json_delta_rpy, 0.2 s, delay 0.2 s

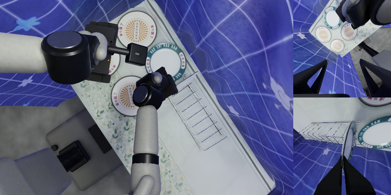R 537 2 182, 39 -39 -84, 19 92 -34, 3. L 401 164 421, 1 1 -100, -67 -74 -1, 89. Camera 418 -5 996, 3 4 -100, 83 -56 0

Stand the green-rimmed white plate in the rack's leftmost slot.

{"right": {"position": {"x": 0.0, "y": 1.0, "z": -3.8}, "rotation": {"roll": 0.0, "pitch": -0.2, "yaw": 0.3}, "grip": 0.00}}
